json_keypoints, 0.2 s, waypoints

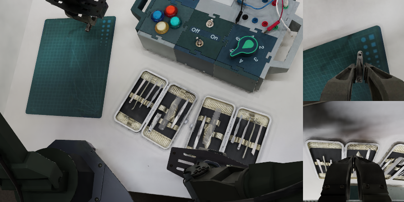R 67 -1 52, 29 0 -96, 23 97 7, 0. L 417 310 53, 3 0 -100, -35 -94 -1, 9. Camera -4 -1 712, 28 19 -94, 5 -98 -18
{"right": {"points": [31.7, -0.3, 166.9, 64.7, -10.5, 51.5, 69.2, 9.0, 52.8]}, "left": {"points": [413.4, 310.1, 172.6, 411.7, 296.6, 52.4, 421.9, 324.2, 52.8]}}

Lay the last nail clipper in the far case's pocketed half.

{"right": {"points": [31.7, -0.1, 166.9, 64.7, -10.4, 51.5, 69.2, 9.0, 52.8]}, "left": {"points": [411.8, 310.0, 174.6, 411.7, 299.3, 54.5, 419.9, 321.4, 54.9]}}
